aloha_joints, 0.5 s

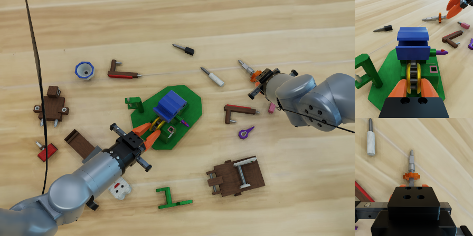R joints 31 116 -62 8 -18 -15, 441 -236 44, 54 -4 -84, 55 -74 38, 29. L joints -49 120 -26 -66 4 -2, 330 46 65, 62 -62 -49, -71 -70 0, 20. Camera 138 1 756, 30 -2 -95, -8 -100 0
[-0.856, 2.094, -0.446, -1.146, 0.078, -0.027, 0.22, 0.533, 2.025, -1.077, 0.137, -0.317, -0.265, 0.32]

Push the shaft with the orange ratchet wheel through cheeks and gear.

[-0.856, 2.094, -0.446, -1.147, 0.077, -0.027, 0.06, 0.529, 2.050, -1.072, 0.106, -0.315, -0.270, 0.31]
